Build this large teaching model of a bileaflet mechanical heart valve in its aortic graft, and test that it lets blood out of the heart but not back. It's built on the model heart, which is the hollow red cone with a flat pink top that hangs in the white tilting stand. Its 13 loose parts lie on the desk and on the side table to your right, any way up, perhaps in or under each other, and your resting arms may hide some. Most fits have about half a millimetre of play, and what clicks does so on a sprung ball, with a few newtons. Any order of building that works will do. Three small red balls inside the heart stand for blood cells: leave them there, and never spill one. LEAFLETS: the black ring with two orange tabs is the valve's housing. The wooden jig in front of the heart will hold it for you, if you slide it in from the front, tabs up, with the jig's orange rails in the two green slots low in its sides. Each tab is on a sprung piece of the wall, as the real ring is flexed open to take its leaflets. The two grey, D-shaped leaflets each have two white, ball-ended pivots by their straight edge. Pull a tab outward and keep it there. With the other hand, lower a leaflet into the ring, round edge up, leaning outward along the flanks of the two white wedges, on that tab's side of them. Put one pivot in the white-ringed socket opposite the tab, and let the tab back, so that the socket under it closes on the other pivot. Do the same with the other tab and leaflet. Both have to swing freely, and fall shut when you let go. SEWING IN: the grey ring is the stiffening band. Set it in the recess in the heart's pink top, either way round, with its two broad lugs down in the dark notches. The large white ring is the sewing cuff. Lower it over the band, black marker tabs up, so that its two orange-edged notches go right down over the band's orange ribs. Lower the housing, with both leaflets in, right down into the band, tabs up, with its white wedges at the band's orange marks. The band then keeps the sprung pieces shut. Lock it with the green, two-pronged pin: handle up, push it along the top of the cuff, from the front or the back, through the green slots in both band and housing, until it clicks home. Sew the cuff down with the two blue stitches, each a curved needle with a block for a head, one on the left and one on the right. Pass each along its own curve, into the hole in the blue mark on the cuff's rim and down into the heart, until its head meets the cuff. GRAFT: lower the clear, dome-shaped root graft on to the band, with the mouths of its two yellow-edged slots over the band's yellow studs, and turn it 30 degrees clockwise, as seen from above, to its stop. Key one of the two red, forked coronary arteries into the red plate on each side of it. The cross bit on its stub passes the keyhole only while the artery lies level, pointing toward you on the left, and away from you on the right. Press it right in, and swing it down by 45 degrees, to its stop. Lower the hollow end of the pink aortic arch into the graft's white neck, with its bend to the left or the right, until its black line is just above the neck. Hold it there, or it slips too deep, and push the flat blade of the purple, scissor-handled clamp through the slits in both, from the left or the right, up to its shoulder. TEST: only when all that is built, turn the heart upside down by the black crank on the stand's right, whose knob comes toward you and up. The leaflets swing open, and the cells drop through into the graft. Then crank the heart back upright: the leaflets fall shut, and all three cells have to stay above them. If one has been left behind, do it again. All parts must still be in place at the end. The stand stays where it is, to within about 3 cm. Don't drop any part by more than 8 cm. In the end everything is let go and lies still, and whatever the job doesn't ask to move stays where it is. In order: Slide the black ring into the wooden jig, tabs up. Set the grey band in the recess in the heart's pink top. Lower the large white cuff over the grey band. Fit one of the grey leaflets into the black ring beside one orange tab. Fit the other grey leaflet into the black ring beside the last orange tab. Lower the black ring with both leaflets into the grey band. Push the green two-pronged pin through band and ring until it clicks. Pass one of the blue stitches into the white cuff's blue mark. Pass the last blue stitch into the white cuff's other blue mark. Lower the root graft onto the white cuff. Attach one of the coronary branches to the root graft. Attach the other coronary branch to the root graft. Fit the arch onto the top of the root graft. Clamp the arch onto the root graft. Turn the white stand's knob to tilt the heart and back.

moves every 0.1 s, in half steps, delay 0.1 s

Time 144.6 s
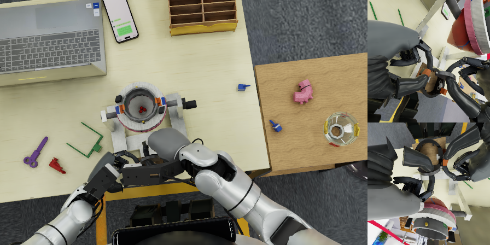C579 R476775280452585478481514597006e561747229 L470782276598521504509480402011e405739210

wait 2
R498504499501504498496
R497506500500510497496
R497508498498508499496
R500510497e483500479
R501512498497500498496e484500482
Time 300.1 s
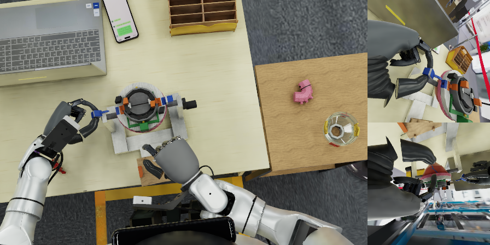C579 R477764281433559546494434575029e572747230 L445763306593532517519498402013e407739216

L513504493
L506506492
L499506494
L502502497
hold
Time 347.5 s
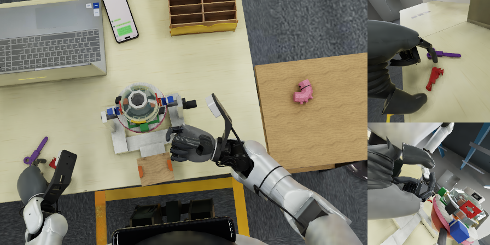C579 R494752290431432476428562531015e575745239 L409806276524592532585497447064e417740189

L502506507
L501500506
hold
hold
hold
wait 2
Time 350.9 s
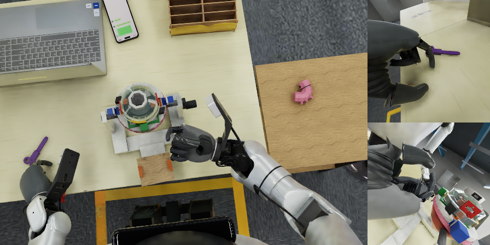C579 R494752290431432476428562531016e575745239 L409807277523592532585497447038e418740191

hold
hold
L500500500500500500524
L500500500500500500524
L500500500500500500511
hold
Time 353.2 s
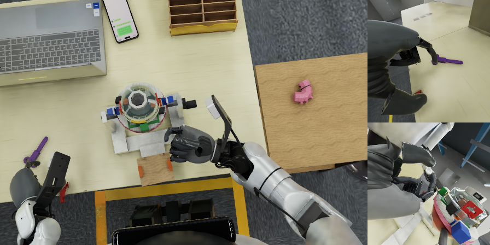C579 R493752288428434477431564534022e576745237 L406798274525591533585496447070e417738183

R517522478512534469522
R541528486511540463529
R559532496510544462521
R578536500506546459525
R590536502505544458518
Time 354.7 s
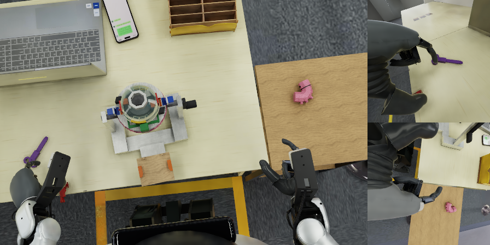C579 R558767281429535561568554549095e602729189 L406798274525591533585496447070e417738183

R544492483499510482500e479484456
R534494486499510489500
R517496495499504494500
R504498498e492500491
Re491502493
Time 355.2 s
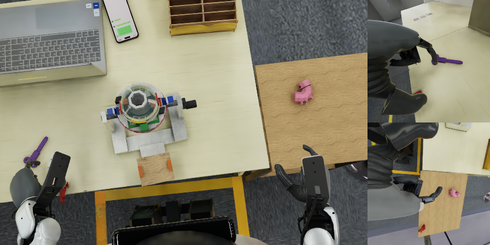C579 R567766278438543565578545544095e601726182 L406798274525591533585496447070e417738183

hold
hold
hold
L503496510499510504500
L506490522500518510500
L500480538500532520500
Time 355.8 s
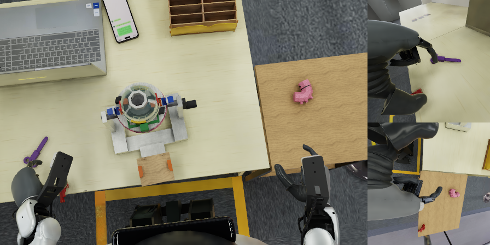C579 R567766278438543566578545544095e600726182 L408798275524592531582497443070e415738184

L502476550499542527500
L495472555501546534496e456502537
L495470552502548537500e455500538
L497472546500546538500
L492472542501546541500
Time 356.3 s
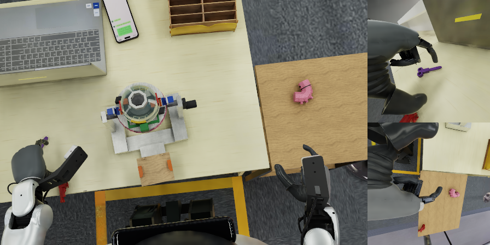C579 R567766278438543566578545544095e600726182 L410793285510597522552514416069e405739191

L490474535502544542500
L489474530504544541500
L492480519504546541495
L493484515504546541495e426470536
L496492502504548537500e422462535
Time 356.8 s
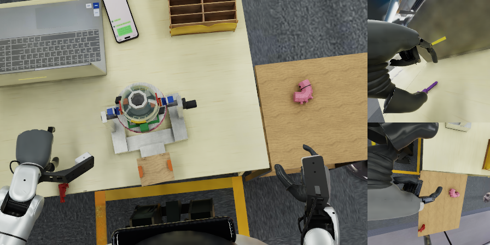C579 R567766278438543566578545544095e600726182 L413789291484596525504526403065e392735199

L484490498506548538500
L489500481504552534494
L499508466502554527494
L498520445496554522495e438452520
L496528431491556518500e439450523
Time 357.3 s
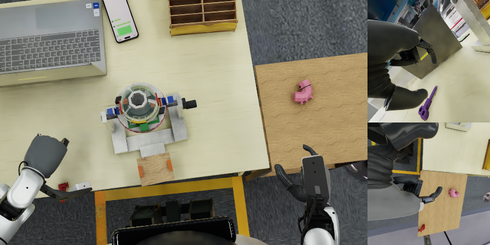C579 R567766278438543566578545544095e600726182 L416791284475589537451522415057e378727204

L477522431490554515500
L482524422485554509500
L487526426482550504500
L486520440482544501500e476472534
L490512467487536500500e483476545
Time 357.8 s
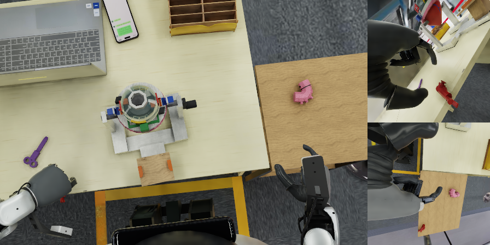C579 R567766278438543566578545544095e600726182 L417798262489594534415508448055e369719207

L483498505494528501500
L492496517497518500500
L500498513497512500500
L503498510498506499500
L499498507
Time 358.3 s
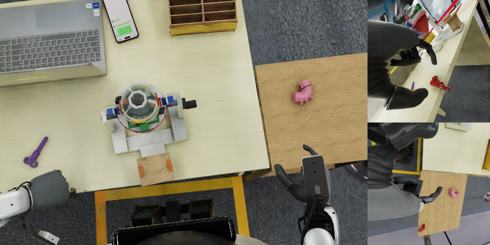C579 R567766278438543566578545544095e600726182 L416799260495596529406505467055e368717215

hold
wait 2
L498512506499500502493
L496522512495498503493
L499526514495498503495
L500524516496498502500
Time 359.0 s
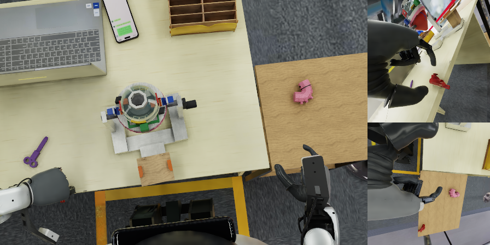C579 R567766278438543566578545544095e600726182 L415802261493596527406503466046e370718216

L503520512
L503516510497498500500
L502514507496498502495
L502512507499500502495e509502517
L502506504e505498514
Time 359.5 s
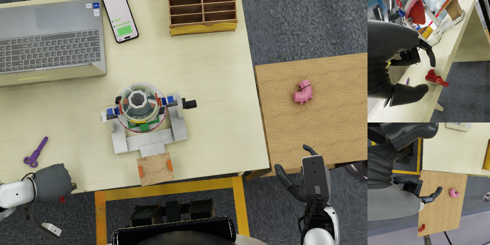C579 R567766278438543566578545544095e600726182 L415807263492597523406501465040e374721219

L500498510
L498498506
hold
hold
hold
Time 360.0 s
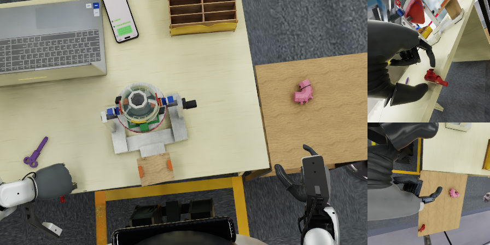C579 R567766278438543566578545544095e600726182 L415807264492597524406500465039e374721221

hold
L502500501
L502502501
hold
L500502500
L500504500
L500504500
L502504501
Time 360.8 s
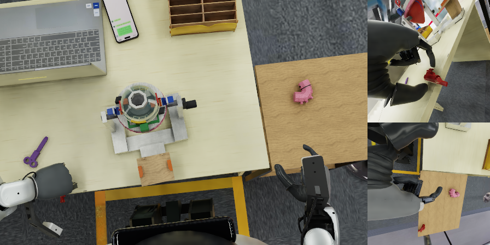C579 R567766278438543566578545544095e600726182 L415808264492597524406501465039e374721221

hold
L500502500
L500500500
hold
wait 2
L500500500500500500462
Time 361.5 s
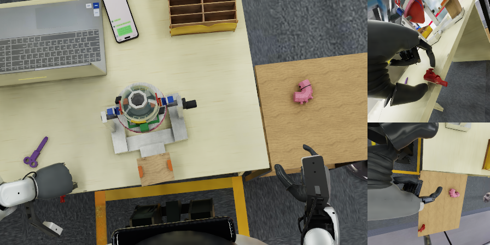C579 R567766278438543566578545544095e600726182 L415808264492597524406501465039e375722221

L500500500500500500462
L500500500500500500479
L500500500500500500480
L500500500500500500480
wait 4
L500494500
L500486503
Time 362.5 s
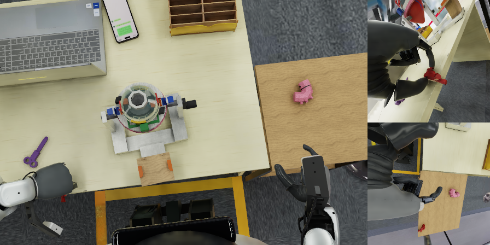C579 R567766278438543566578545544095e600726182 L415808264492597524406501465023e375722222

L496484515
L492486527
L491486534
L494488536
L496480540
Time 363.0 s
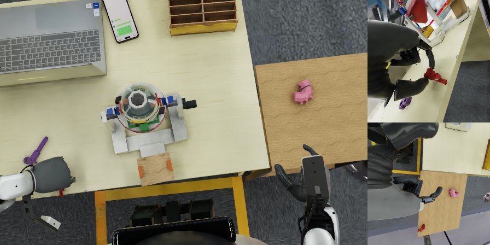C579 R567766278438543566578545544095e600726182 L414805269491597523406500465023e374720223

L498472542
L497472533
L497478526
L496488512
L498494506
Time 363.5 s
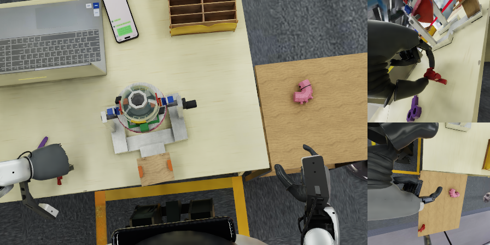C579 R567766278438543566578545544095e600726182 L414800276492597524406501465023e374719227

hold
hold
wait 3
R493494505507498498500 L511492506501496496490
R487488510511494496500 L525484510501492493490
R472478519517486491491 L552468515501486488490
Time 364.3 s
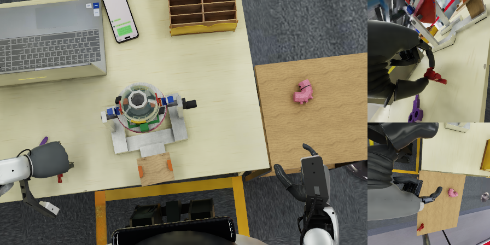C579 R566765278438542566578543546095e599726182 L415798277493597524407502463023e374718227

R460466525525480487491e461522498 L569456519502482484490
R449458526534476483486e451528497 L585444518500478480490
R445456525536478483490 L592436516497476478490
R437456522538474481487 L595430511496478476490
R434456517536472480491e476526521 L596430507496478476490
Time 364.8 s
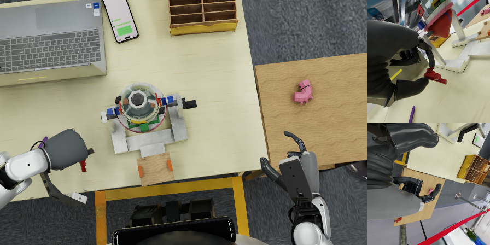C579 R554755284430534563570515569075e594731184 L434784283503597524418516445023e374719226

R431460510536472480487e472524519 L598428501493478477490
R434462507536474480490 L599428497489480476490
R430468501534470479487 L599426494484484475490
R431470497534470479490 L600426492483484476490
R431476491534470479489e488518531 L604428490481486475490
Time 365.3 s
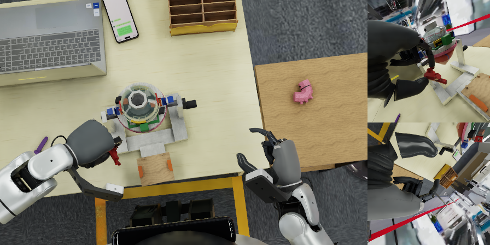C579 R536745284421529553548477584050e590737191 L457765285519597516436524427023e380724227

R430482488534470476493e485518532 L608432488477488474490
R436488488531472476500 L612442494474490475490
R438490485530472478500 L616446495473494473490
R448496485526476480500 L608460498473498476490
R454500487525478481500 L599472504474498477490
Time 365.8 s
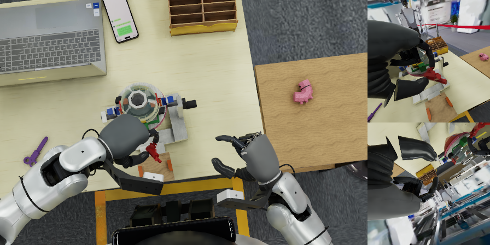C579 R519741280415533541518445582040e589741199 L483751283538593496448518416023e396731231

R465502490520482485500 L581484507478500483490
R473504492515486487500 L568490507481502485490
R481504492510490490500 L546494506487500490490
R487504495506492492500 L533496503492500494490
R494502498504496495500 L517498501
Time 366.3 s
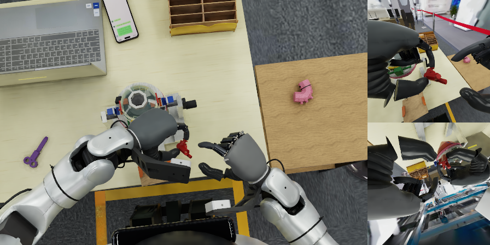C579 R511741278414538535500433574040e589742205 L499748285549585482450510414023e410733235

L507498501
hold
hold
R483508505
R470514509
R467514512
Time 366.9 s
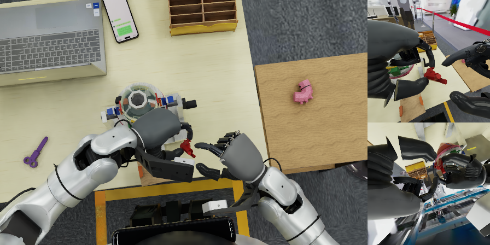C579 R509743278415539534498432573040e588743206 L500748285549585481450509414023e412733236

R472512513
R477508510502500501492
R481506508502500501492
R489504504
R496500502
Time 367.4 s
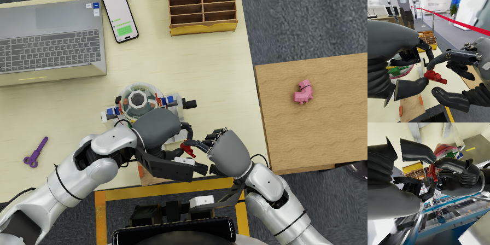C579 R503745280414539534498431573032e582745209 L500748285549585481450509414023e412733236

hold
hold
R498500499500498500469
R498500499500498500469
R500502500498500499491
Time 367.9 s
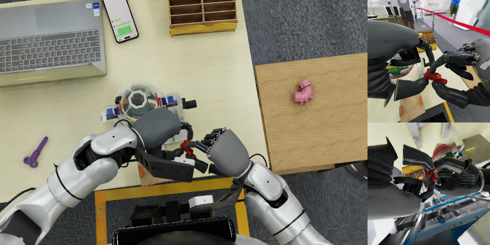C579 R502745280414538534498431573012e582745209 L500748285549585481450509414023e412733236

R500502500498500499491
R500502500500500500491
hold
hold
hold
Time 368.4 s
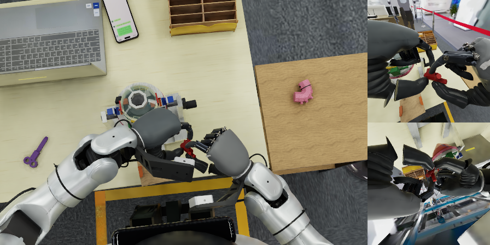C579 R502745280414538534498431573012e582745209 L500748285549585481450509414023e412733236

hold
L500500500500500500518
L500500500500500500518
L500500500500500500514
hold
hold
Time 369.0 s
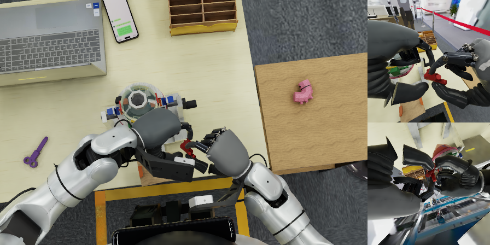C579 R502746280414539534498432573012e582745209 L500748285549585481450509414035e412733236

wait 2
L500500503
L502500504
L498494506
L493488509
L489482511
L485482513
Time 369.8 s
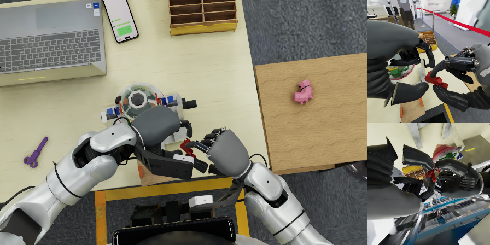C579 R502746280414539534498432573012e582745209 L500746286550585480450509414035e412732237

L481478518
L477474520
L481478518
L485484513
L491492508
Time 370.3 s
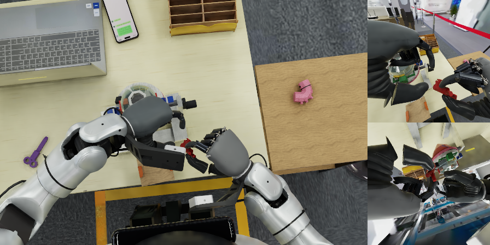C579 R502746280414539534498432573012e582745209 L495741290550585480450509414035e409731239

L495498503
hold
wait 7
L500492490493496492500
L500486480485492486500
L491490460472488478511
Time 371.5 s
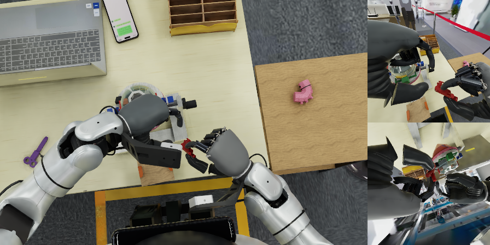C579 R502746280414539534498432573012e582745209 L494739290553582479453508412035e409731237

L481492447461484469511
L466512443450482466513
L456528445445480467510
R503516502496500492491 L448546456445478470513
R506532505494500485491 L443554463445478470510
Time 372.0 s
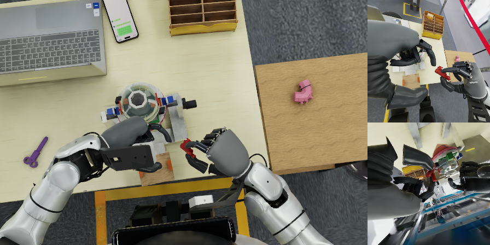C579 R502746280415540534497432573012e581745209 L487738279577551463466484407052e407738219

R489560504493502474491 L436566475447474471513
R473586505488504463491 L431576484448470472510
R438586495492506461491 L431584491450464473510
R413578491502508461491 L432590495450460476507
R401554483508504471491e445510531 L446588498453462479500
